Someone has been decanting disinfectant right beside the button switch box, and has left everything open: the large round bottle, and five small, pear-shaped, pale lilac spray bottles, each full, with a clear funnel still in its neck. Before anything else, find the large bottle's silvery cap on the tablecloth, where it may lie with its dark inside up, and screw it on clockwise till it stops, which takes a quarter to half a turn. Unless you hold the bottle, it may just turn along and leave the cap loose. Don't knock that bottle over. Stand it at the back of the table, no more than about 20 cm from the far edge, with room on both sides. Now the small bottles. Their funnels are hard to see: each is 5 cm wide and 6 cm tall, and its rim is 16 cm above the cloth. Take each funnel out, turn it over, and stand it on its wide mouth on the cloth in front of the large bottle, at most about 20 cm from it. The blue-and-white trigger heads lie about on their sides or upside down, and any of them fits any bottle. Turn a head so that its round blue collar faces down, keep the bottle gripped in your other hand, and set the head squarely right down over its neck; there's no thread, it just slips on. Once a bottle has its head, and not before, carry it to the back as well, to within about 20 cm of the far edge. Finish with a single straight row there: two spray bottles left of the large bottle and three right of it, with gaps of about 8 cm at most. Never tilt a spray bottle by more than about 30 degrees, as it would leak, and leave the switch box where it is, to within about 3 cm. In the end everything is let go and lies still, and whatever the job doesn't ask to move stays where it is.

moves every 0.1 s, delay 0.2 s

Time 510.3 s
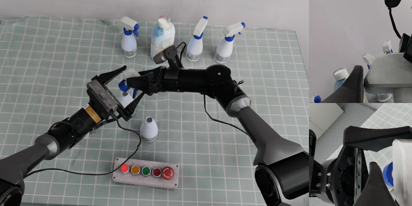C564 R487651337406529518533564569054 L491650337574487566566534433074

R499500503
R499500503
R499499502
R500499501500501500460
R500500500500501500460
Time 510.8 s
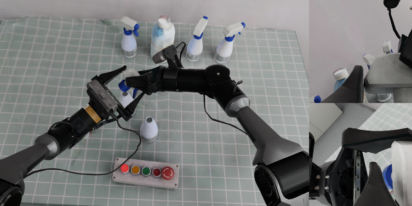C564 R487651338406529520534564569054 L491650337574487566566534433074

R500500500500500500474
R500500500500500500489
R500500500500500500489
R500500500500500500489
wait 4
L500500499500500500521
L500500499500500500521
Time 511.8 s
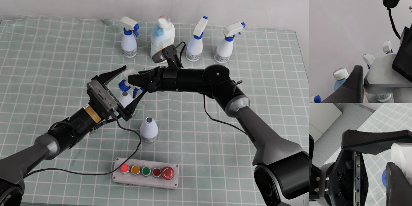C564 R487651338406529520534564568025 L491650337574487566566534433074

L500500500500500500514
hold
hold
hold
hold
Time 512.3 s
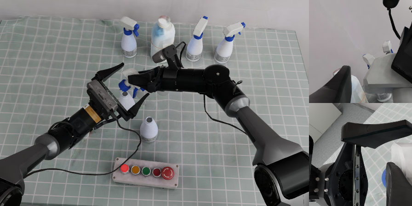C564 R487651338406529520535564568025 L491650337574487566566534433094

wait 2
L496501496
L493502493
L486504486
L480505480
L476511475497498501488
L475516472494497501488
L479528481489494500493
L482537492485491500500
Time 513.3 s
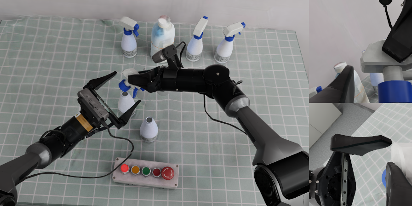C564 R487651338406529520535564568025 L484653330573489568567532433083

L488530499488492500500
L489533505487491500500
L491541507485491501500
L493539506486492502500
L492542507485492502500
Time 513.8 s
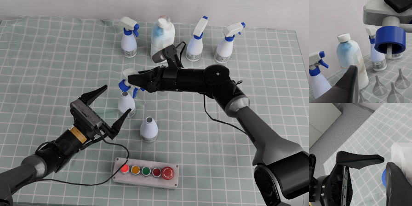C564 R487651338406529520535564568025 L479664329565499576575520437082

L492544507484491502500
L494540505486493502500
L494543504486492502500
L494542504486492501500
L495541503486493502500
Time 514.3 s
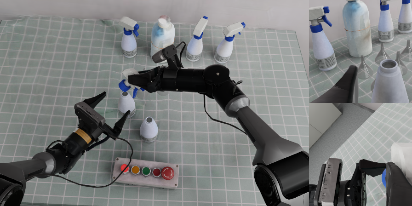C564 R487651338406529520535564568025 L476678333556514582582509443082

L496536499488494502500
L498531496490496502500
L499526495492496501500
L499522494493497501500
L499518495494498502500
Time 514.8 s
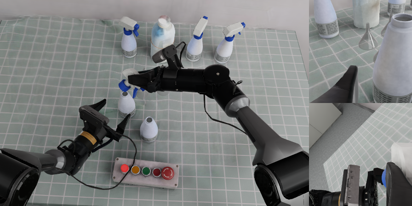C564 R487651338406529520535564568025 L475690334549526584586502449082

L499515495495499502500
L499515495495499502500
L499516495495499502500
L499517494495499501500
L499514495496499501500
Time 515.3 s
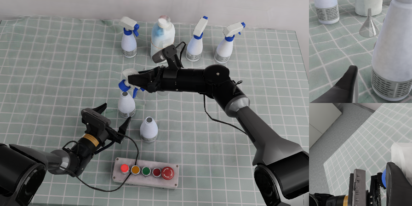C564 R487651338406529520535564568025 L475694333546530584588500452082

L499510495497500501500
L499506496
L499505496
L499505496
L499505496
